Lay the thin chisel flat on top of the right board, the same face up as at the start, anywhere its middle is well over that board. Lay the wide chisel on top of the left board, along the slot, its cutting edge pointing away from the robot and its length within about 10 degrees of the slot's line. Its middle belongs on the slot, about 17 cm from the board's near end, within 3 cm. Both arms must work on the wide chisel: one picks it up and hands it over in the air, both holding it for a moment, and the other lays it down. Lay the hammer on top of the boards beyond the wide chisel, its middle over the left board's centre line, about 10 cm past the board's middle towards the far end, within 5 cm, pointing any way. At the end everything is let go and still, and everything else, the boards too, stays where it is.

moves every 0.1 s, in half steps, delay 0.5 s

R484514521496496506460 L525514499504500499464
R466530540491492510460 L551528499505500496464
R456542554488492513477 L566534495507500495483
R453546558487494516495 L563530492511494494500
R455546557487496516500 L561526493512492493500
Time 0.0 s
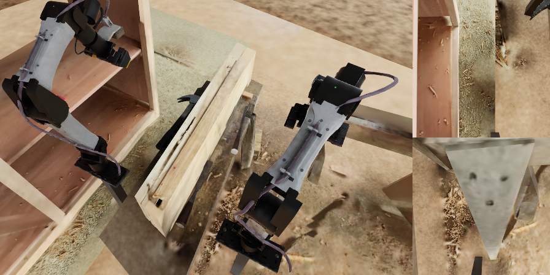C552 R577634361519589541589502455094 L420631440521588543589501455094

R455546559488496513500 L557528492511490494500
R456546561490496512500 L557530494511488494500
R454544561490496512500 L558530496511488494500
R454544560488496515500 L556528496511488494500
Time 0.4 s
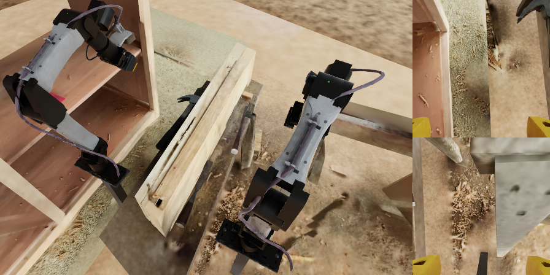C552 R571638367512591539592505460052 L430637441524587543587500450058

R454546560490494514500 L553532500511490494500
R455542563496494512500 L554540502511490494500
R451538563498494511500 L552548502508490497500
R449544559496494512500 L549556501506490498500
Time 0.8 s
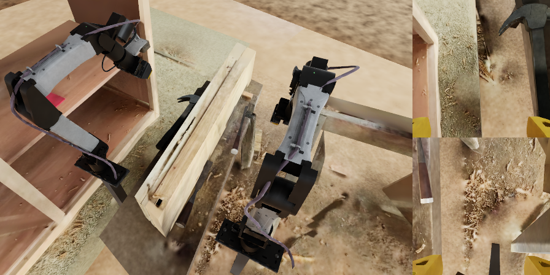C552 R563646376502595532593510464050 L442644439527584547586500449058

R450552556496496512500 L548562502506492498500
R452554554496496512500 L545562501506492500500
R451562546496496512500 L541566502504492501500
R451572539495496510500 L539570503504492501500
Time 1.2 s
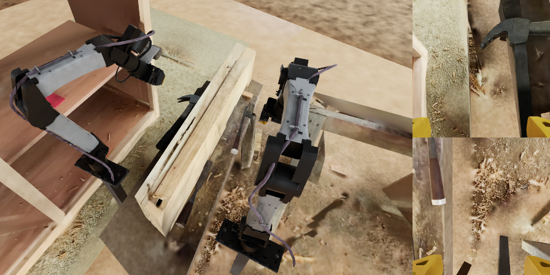C552 R557655385495597524594512467050 L453649439531580552586499450058

R452576532493496511500 L535570502504492501500
R453580528493498509500 L528574500504494501500
R456582525493500509500 L525576499503494501500
R458580520494500507500 L519574499503494503500
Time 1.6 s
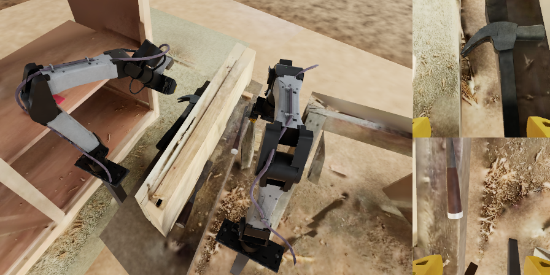C552 R550663394491597522594516470050 L463659438532578554587499450058

R468560512494500507500 L513552500501494504500
R470550507495500504500 L506542500
R476546509 L508534504
R475546507 L507538502
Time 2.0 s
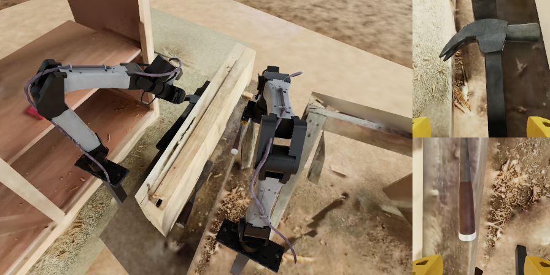C552 R544675400487597521594518472050 L470671438533576556587499451058

R478546504495500504500 L504538499
R480538503 L502530499
R482532502 L503522501
R482530502 L503520501
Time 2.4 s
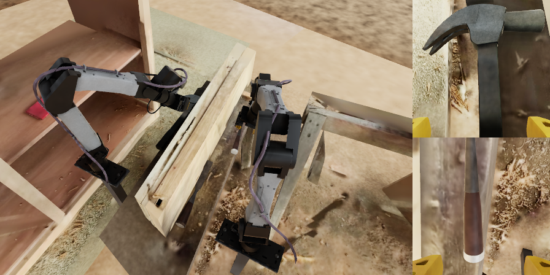C552 R541684403486597520594519472050 L473680438532576557588500452058

R482530502 L503520501
R482530502 L502522499
R483530500 L502520499
R485524499 L500514500
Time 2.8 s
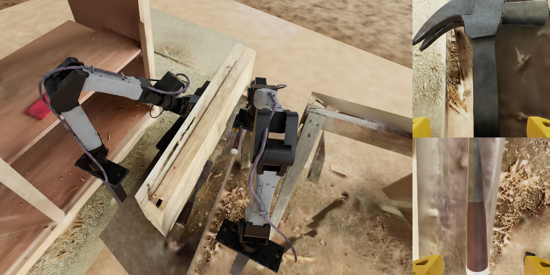C552 R539688404485597519594520471050 L474685438531576557588500452058

R487518498 L500508500
R487516500 L499504503
R489514500
R489514500
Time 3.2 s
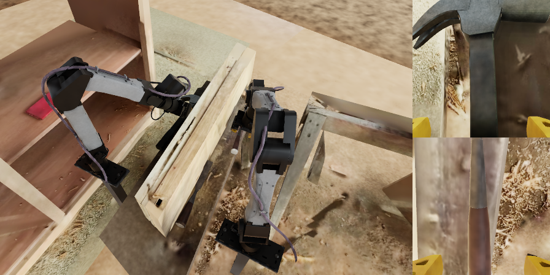C552 R538691404485597519594520471050 L475688438531576557588500452058

R489514500
R489514500
R489514500
R489512498
R493506498
R496502499
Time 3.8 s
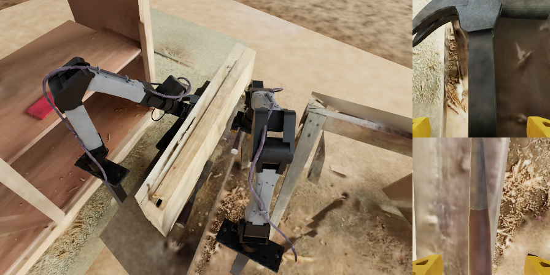C552 R538692404485597519594520471050 L475689438531576557588500452058

hold
hold
R495512504499500498500 L507518508
R494524507499500496500 L514534516
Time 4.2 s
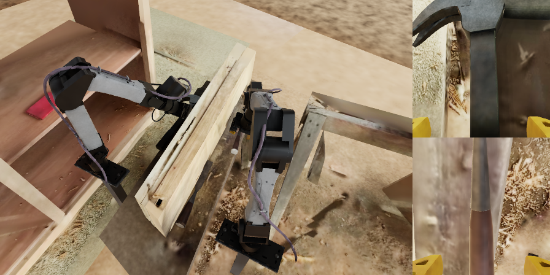C552 R537694404485597518594520471050 L475690438530576558588501453058

R494534507498500494500 L511548519498498501500
R497536503495500493500 L507546519
R501524502497500492500 L502530512
R505520502498502494500 L500524513
R507516502500502494500 L501522515
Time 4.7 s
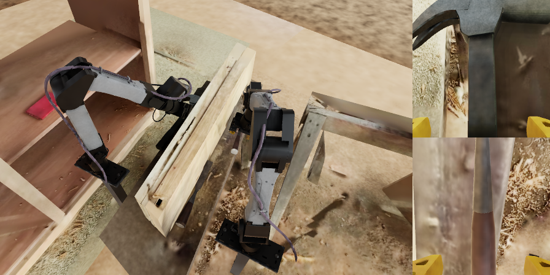C552 R536695405485597518594520471050 L476691439531575558589500453058

R506518500 L499524515
R506514498 L494518513
R506512500 L494514513
R507510502 L496512512
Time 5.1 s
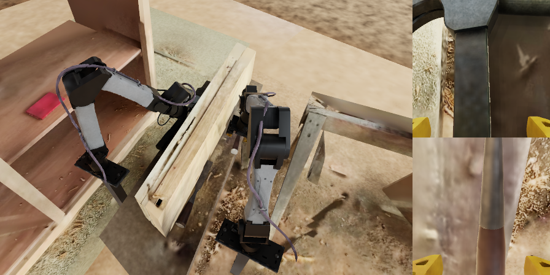C552 R534700406485597517594520472050 L478698440530575558588500453058

R506510500 L498516511
R504512501 L498518511
R504510501 L496518512
R506508500 L495512510
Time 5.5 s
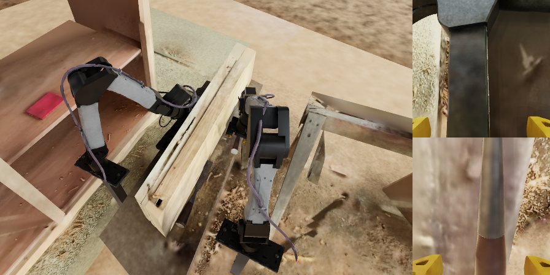C552 R534702406485597517594520472050 L479701441530575559589500454058

R506504500 L494506507
R506504500 L496502506
R506504500 L496502506
R508504499 L496502506
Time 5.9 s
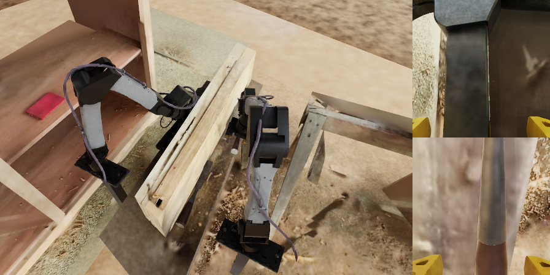C552 R533703406485597517594520472050 L480703442530575559589500454058

R508502499 L496502506
R508502499 L496502506
R508502499 L496502506
R509502501 L498502505
R509502501 L501500502
R509502501
R509502501
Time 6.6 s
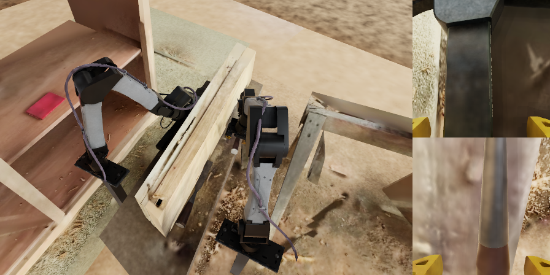C552 R533704406485597517594519471050 L479704443530575559589500455058

R509502501
R507500502
R504500501
hold
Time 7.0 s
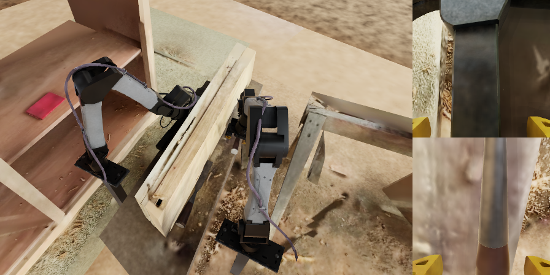C552 R533704406485597517594519471050 L479704443530576558589500455058

hold
hold
R501498502500500500460 L502498499500500500460
R501498502500500500460 L500500500500500500460
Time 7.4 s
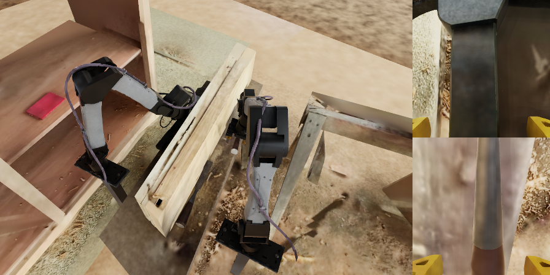C552 R534704406487598517594518471050 L479704443530576558589500454058

R501498502500500500472 L503498501500500500463
R498498501500500500479 L502498499500500500474
R498498501500500500479 L502498499500500500474
R500498500500500500479 L502498499500500500474
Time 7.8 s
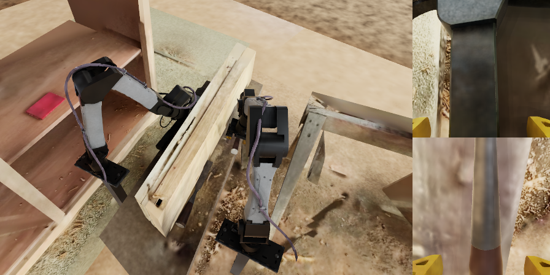C552 R534704406487598517594517471050 L479704443530576558589500454058

R510456503 L491454512
R517414505 L481410524
R518374508 L481364528
R515344522517498500490 L487328535512498491490
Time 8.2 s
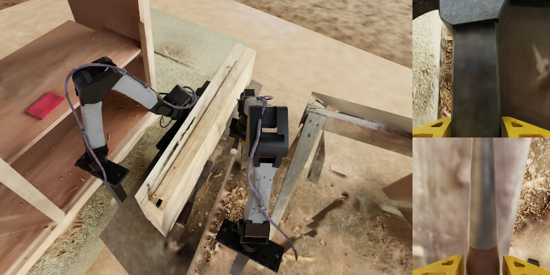C552 R534704406487598517594517471023 L479704443530576558589500454026

R515372522522498501490 L512342538520498484490
R513408525523498500490 L535354545527500475490
R512444517517500500490 L546370543530500472490
R510418503511500500490 L536332540528498473490
R508418504511500500490 L533336539528496473490
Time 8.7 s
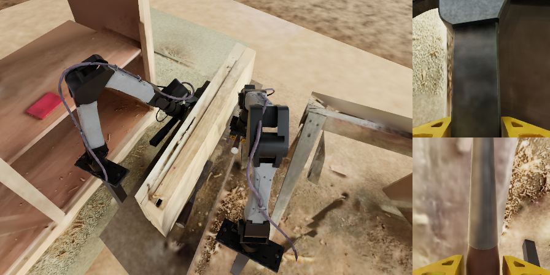C552 R534697402487599507594514470023 L472701442522584549589503454026

R510424516517500500490 L539338543531496469490
R509442518519500499490 L541354547533496467490
R507408502515500501490 L530324542530496472490
R507410502515500501490 L524334538527496475490
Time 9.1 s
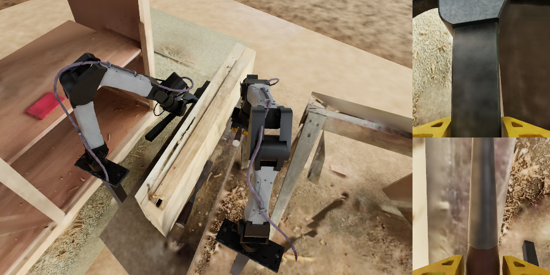C552 R535687403487599511594515470023 L470696442520586547588506452026

R507416512520500501490 L532340540531496469490
R507438514519500499490 L537354542534496466490
R504410501513500502490 L526322537530496470490
R504412499513500502490 L526328535528496473490
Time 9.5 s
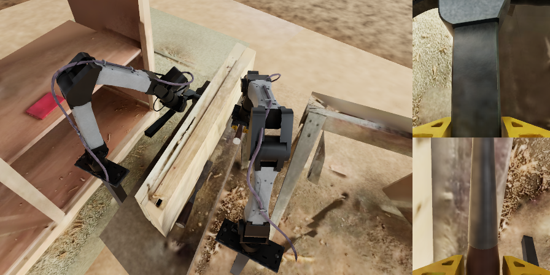C552 R535683402487599509594515470023 L471691443520586547588505452026

R504424511519500499490 L530336540531496469490
R504448511517500500490 L529356538533496469490
R504414499513500502490 L518326532530496472490
R506414498513500502490 L517330530528494473490
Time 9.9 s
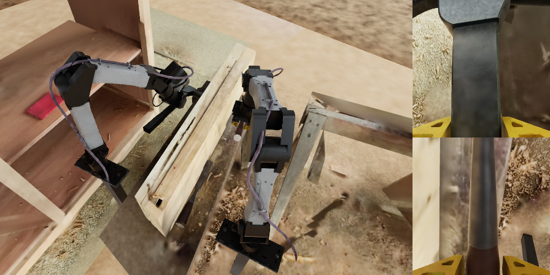C552 R535677402487599510594515470023 L471685443520586546588506452026

R505426509517500500490 L521336535533494469490
R505452507515500501490 L523356534533494469490
R500418494511500500490 L513324529530494472490
R502418493511500500490 L513328529530494472490
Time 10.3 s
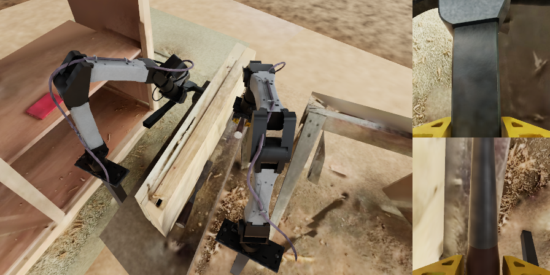C552 R535672401487599510594515470023 L472679444520586546587505452026

R502432506517500500490 L519336534533494469490
R499420496513500502490 L516316532531496469490
R500426494511500500490 L509330524529496474490
R499438504513500502490 L515342529532496471490
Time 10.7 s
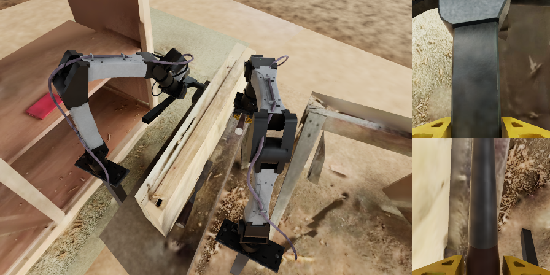C552 R535666400487599511594515470023 L472673445520586546587505452026

R476442486511502500490 L540340515530494472490
R475452479507502502490 L532360507528494477490
R456428467509504501490 L556338503529492474490
R471432474511506502490 L548360504527492475490
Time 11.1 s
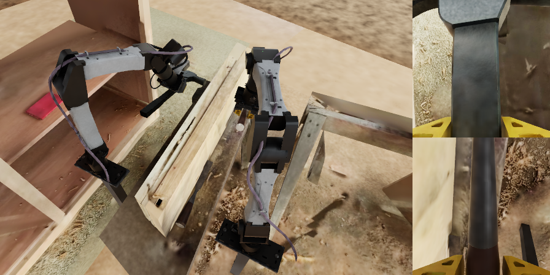C552 R535657398487599512594515471023 L472664445521586546588505452026

R460436468515508501490 L560384495525490476490
R452448462515508501490 L565406487524488478490
R437458451511508500490 L578416480523486481490
R453468460509508501490 L563416486524486478490
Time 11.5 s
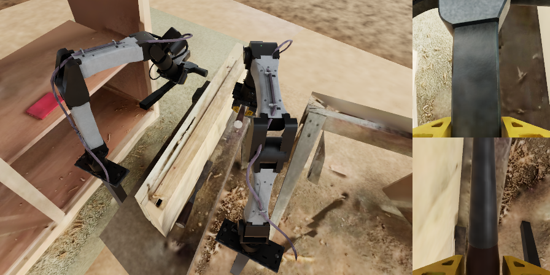C552 R532653397488599511594515471023 L475654446522585548587504452026

R456474461509512501490 L562410488525484474490
R455480459509514501490 L562404488525482474490
R444478450509512501490 L572400488526480473490
R460476459510512503490 L557404494526482473490
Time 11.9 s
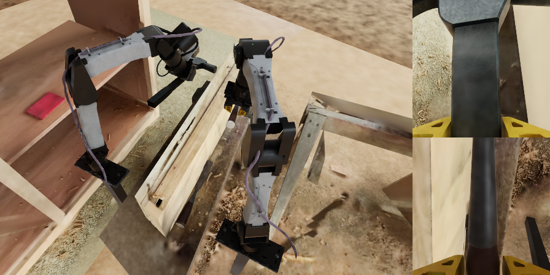C552 R524648392488598513594515470023 L485650442523584549587505451026

R460476459510514503490 L558418507525484474490
R453478458507514502490 L559426523523484477490
R442480451507512502490 L567430533525484476490
R438484448507514502490 L555442550525484476490
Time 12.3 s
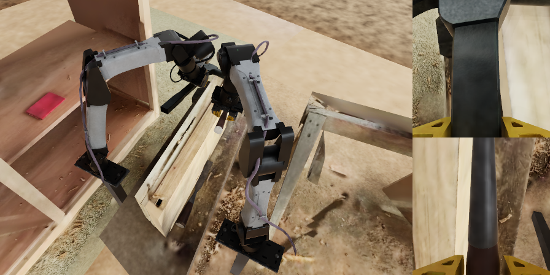C552 R514648386489599513594515468023 L496651437522585548587506451026

R441488449510516503490 L538446563524486478490
R444488452510516503490 L529442568523488477490
R457504465510510505490 L523454562524490478490
R474518475508508505490 L512462551521490482490
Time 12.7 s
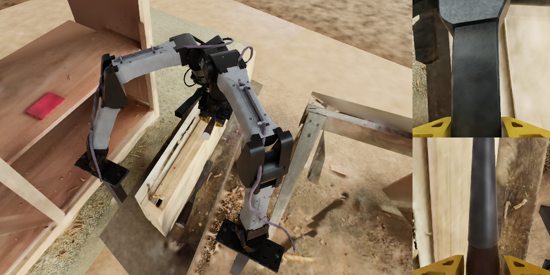C552 R505648379490599514593514466023 L507654435522584549588505452026

R498526484505510502490 L502468535519492487490
R502520489505508502490 L497470527516494490490
R505510492507504502490 L491474522515494495490
R506502493508504504490 L485476518513494495490
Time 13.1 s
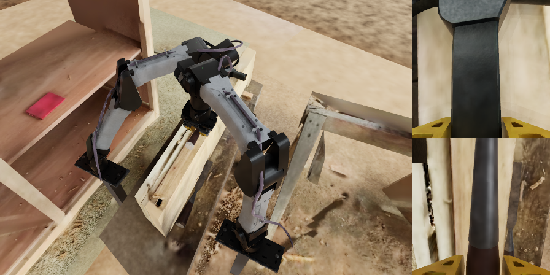C552 R494650372492599515592513462022 L515658441523583551589503455026

R507496495510502503490 L485482518511494496490
R507494495510502503490 L486488520512494498490
R507494495508500504490 L486494520510494498490
R505496496508500504490 L486498520508494499490
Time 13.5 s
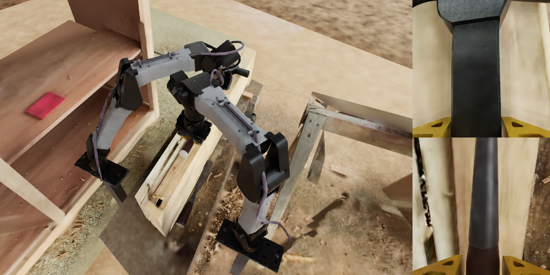C552 R491657370492599514590513459022 L518661445527579555590500456026

R505500496 L487504522509492501490
R505500496 L487504522509492501490
R507502495 L487504522507494502490
R507502495 L487504522508492504490
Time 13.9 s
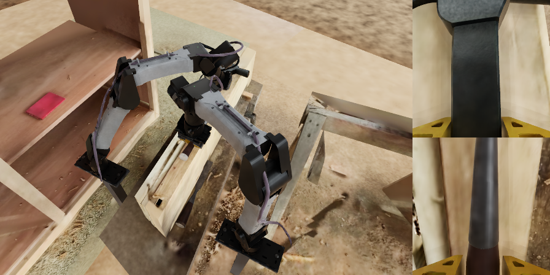C552 R491660370492598515590514459022 L518661445529578555589499455026

R507502495 L487504522508492504490
R507502495 L487504522508492504490
R507502495 L487504522508492504490
R507502495 L487504522508492504490
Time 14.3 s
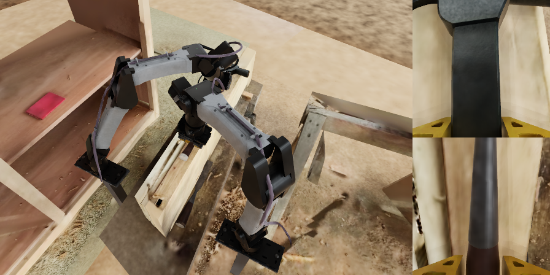C552 R491660370490598518590517459022 L518661445530577556589498455026

R505502496 L487504522508492504490
R505502496 L487504522508492504490
R505502496 L487504522508492504490
R505502496 L488504519508494504490
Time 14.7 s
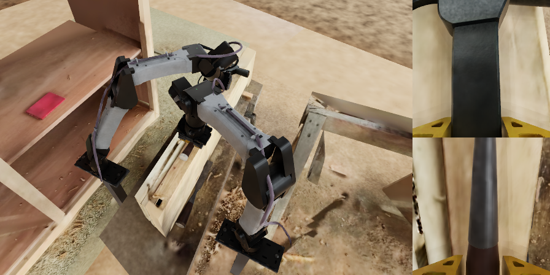C552 R491660370490598518590517459022 L518661445530577556589498455026

R505502496499500496537 L488504519508494504540
R506502498499500496537 L486504520508494504540
R504500499499500498527 L487504517506494504535
L492500507503496503506
hold
R500494500
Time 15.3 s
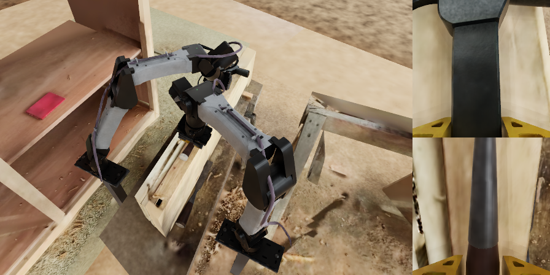C552 R491660369489598519590518459026 L518661445530577556589498455030

R500494500
R501494502
R499448503 L493458486
R495400504 L489416474
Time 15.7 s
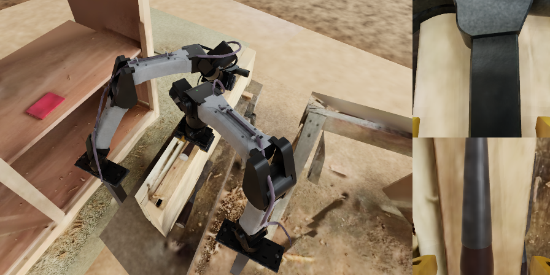C552 R491661369490598518590516459058 L517661448528576559591499457069

R500382483508500510500 L484384455501512496500
R506392457513500519500 L479376444500524487500
R527434411510498522500 L452404415493550492500
R533450388511498530500 L432412391486572490500
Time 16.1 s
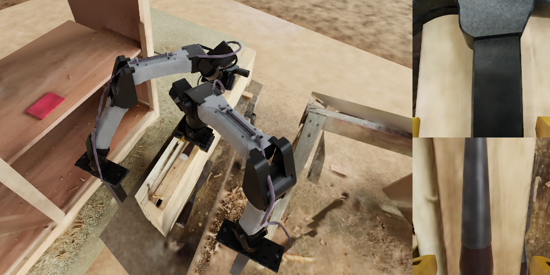C552 R491661369490598518590516459058 L517661448528576559591500458069

R540476370508498533500 L421424378481588490500
R538494371503498533500 L422440373479596490500
R527534392500498536481 L423460377478598493500
R517568413501496538481 L424468374479602495500
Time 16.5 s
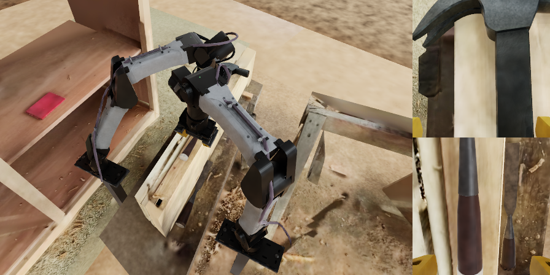C552 R494649365492599515590513459058 L511652445523579557590505457069

R502602446499496537491 L425470365484606497500
R491616476496494536500 L428466362491608493500
R482616492496494531500 L436464359503610490500
R476612492497488527500 L438466361511610490500
